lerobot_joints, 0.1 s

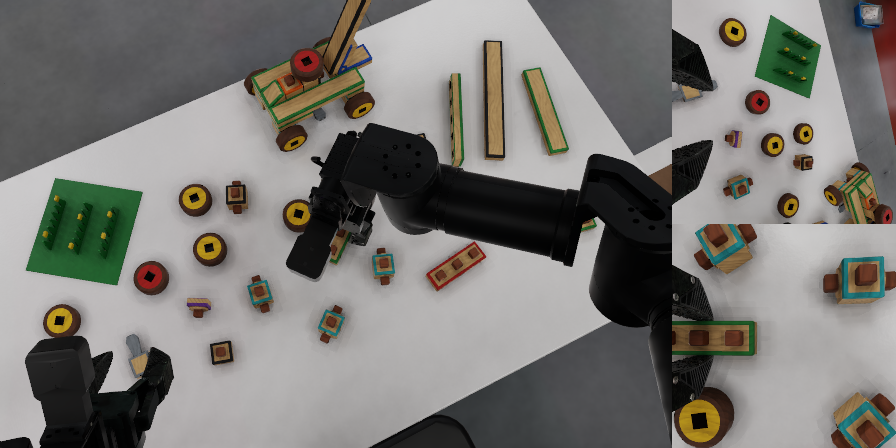R joints -62 -31 80 -76 24 5 75, 497 -148 12, 0 0 -100, 77 64 0, 31. L joints -17 42 -8 -130 123 75 79, 411 176 203, 58 -21 -79, -34 -94 0, 48. Camera 221 -8 1004, 28 -13 -95, -43 -90 0
{"right_j1.pos": -61.7, "right_j2.pos": -31.1, "right_j3.pos": 80.5, "right_j4.pos": -75.6, "right_j5.pos": 24.1, "right_j6.pos": 5.4, "right_j7.pos": 74.6, "right_grip.pos": 33, "left_j1.pos": -16.6, "left_j2.pos": 42.4, "left_j3.pos": -7.9, "left_j4.pos": -129.6, "left_j5.pos": 123.1, "left_j6.pos": 75.3, "left_j7.pos": 79.1, "left_grip.pos": 50}

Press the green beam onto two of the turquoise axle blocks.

{"right_j1.pos": -61.6, "right_j2.pos": -31.3, "right_j3.pos": 80.5, "right_j4.pos": -76.0, "right_j5.pos": 24.1, "right_j6.pos": 5.7, "right_j7.pos": 74.7, "right_grip.pos": 0, "left_j1.pos": -16.6, "left_j2.pos": 42.4, "left_j3.pos": -7.9, "left_j4.pos": -129.6, "left_j5.pos": 123.1, "left_j6.pos": 75.3, "left_j7.pos": 79.1, "left_grip.pos": 50}
